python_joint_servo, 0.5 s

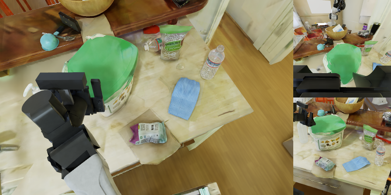R joints 24 89 82 -19 35 16, 440 103 280, 91 -22 -35, -24 -97 -1, 73. Camera 150 1 769, 42 -12 -90, -26 -97 0
arm.servo_j([0.422, 1.547, 1.425, -0.327, 0.609, 0.285])
arm.gripper.move(0.073)

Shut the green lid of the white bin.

arm.servo_j([0.422, 1.554, 1.422, -0.336, 0.605, 0.287])
